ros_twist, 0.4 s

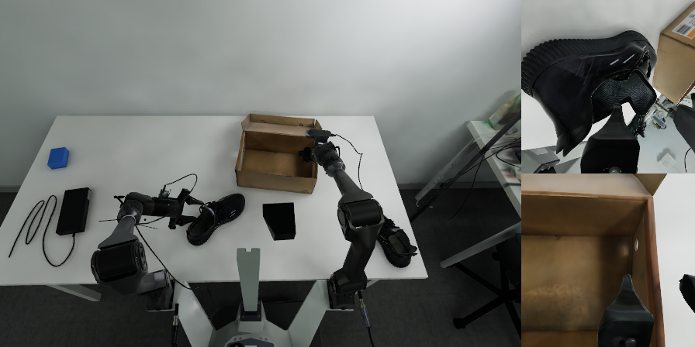R 470 -250 153, 55 -9 -83, -11 -99 4, 52. L 242 195 130, 23 -70 -67, 68 -38 63, 56. Camera -191 -11 1037, 55 -2 -84, 0 -100 2

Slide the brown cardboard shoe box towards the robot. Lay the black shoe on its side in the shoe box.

right_twist: {linear: {x: 0.018, y: -0.005, z: -0.022}, angular: {x: 0.00, y: 0.00, z: 0.00}}
right_gripper: {position: 0.051}
left_twist: {linear: {x: 0.010, y: -0.019, z: -0.019}, angular: {x: -0.07, y: 0.03, z: -0.05}}
left_gripper: {position: 0.056}
